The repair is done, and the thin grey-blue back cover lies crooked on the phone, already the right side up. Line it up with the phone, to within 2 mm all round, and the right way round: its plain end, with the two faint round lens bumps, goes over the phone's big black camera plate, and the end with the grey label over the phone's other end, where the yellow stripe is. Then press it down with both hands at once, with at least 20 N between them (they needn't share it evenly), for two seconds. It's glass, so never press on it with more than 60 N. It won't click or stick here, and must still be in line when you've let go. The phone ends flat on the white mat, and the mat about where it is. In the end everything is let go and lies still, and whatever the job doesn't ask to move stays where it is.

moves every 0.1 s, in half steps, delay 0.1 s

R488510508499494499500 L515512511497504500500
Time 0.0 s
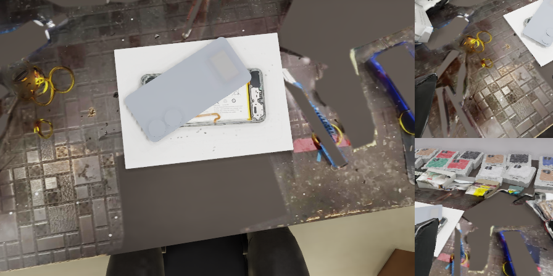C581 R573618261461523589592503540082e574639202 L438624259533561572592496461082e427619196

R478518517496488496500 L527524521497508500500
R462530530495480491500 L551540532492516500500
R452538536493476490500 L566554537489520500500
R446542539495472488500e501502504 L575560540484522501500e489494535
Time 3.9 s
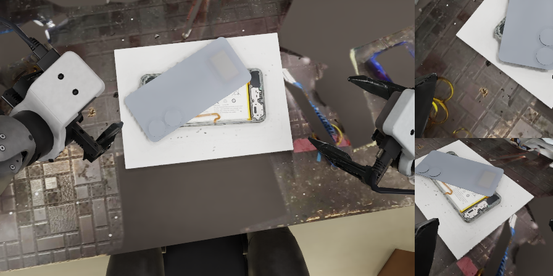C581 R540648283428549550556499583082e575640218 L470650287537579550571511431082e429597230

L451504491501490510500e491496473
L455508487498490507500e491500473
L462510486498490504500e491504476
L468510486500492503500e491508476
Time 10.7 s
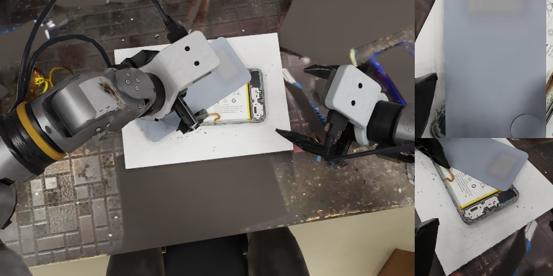C581 R531661288427559534543501591082e573640228 L499672294542587527555500416082e447624258

hold
L500504500
L500506500
L499508499
L497508500
L496508498
L494506497
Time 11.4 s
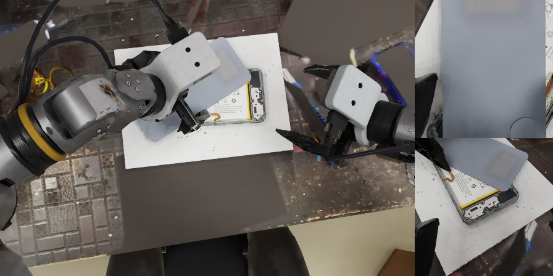C581 R531661288427559534543501590082e573640228 L499672294543586528554500416082e447625257

L494506497
L494506497
L494506497
L494506497
L494506497
L494506497
L494506497497498503488
L494506497497498503488
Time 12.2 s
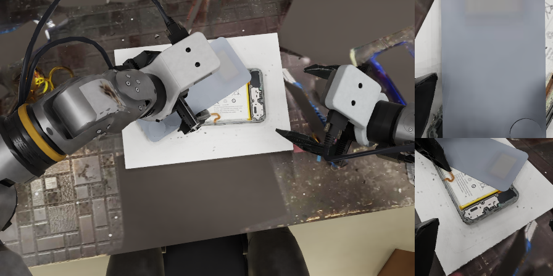C581 R531661288427559534543501591082e573640228 L500672294543586527554500416077e447625257

L493506498498498504494
L493506501
L493504501
L493504501
L493504501500498503507
L493504501
L494504503
L493504501
L493504501
L493504501
L493504501
L493504501
L496500501
L497494500500500500500
L501488499500510500500
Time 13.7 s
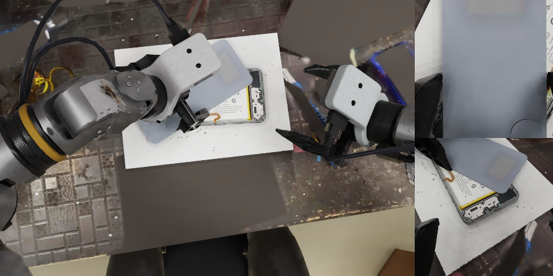C581 R531661288427559534543501591082e573640228 L500672294543586527554499416074e447624258

L507484496500520500500
L514484495501538499500
L523484495502548496500
L521490497503554497500
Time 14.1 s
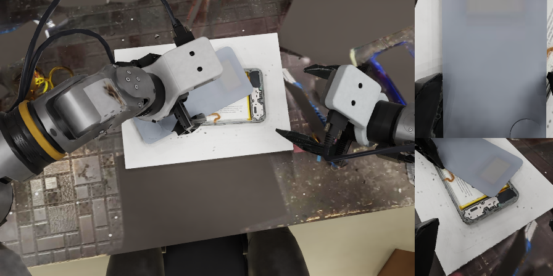C581 R531661288427559534543501591082e573640228 L500671292545587519541499409074e447622258

L520496495503556497500
L519498497503548497500
L517498498503538497500
L513498502503522497500
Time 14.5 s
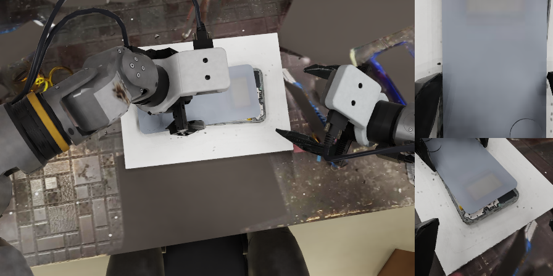C581 R531661288427559534543501591082e573640228 L503672291550587505512498401074e449619260

L507496505503510497500
L506496503
L506496503
L506496503
